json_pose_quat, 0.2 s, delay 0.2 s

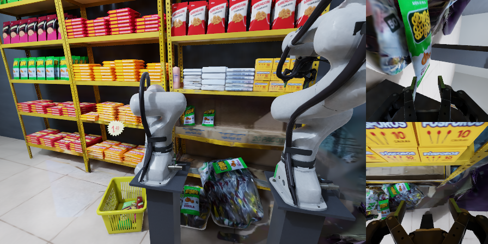R 348 -365 935, 47 0 -88, -3 -100 -2, 91. L 127 248 251, -11 -88 -47, -4 -47 88, 49. Camera -731 19 1032, 93 22 -29, 23 -97 -1
{"right": {"position": [0.348, -0.365, 0.935], "rotation": [0.004, -0.970, 0.018, -0.241], "gripper": 0.091}, "left": {"position": [0.127, 0.248, 0.251], "rotation": [0.515, 0.855, -0.044, -0.038], "gripper": 0.049}}

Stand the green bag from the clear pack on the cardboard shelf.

{"left": {"position": [0.125, 0.243, 0.236], "rotation": [0.515, 0.855, -0.043, -0.036]}}
